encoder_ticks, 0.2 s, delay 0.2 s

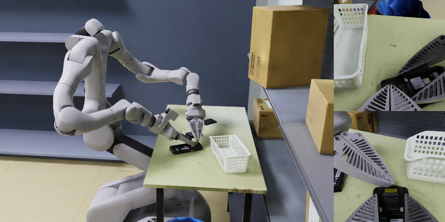R joints -98 -56 -22 -139 57 -35 -29, 476 -80 38, 74 37 -57, 45 -89 0, 41. L joints 55 36 40 -102 -13 39 -56, 508 -54 47, 13 -74 -66, -99 -17 0, 0. Camera 537 -1764 813, -10 93 -34, 99 11 0
932,1412,1796,467,2695,1650,1721,41,2668,2460,2506,890,1904,2497,1414,0

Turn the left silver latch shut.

921,1391,1804,459,2694,1650,1728,43,2669,2461,2510,890,1908,2504,1417,0
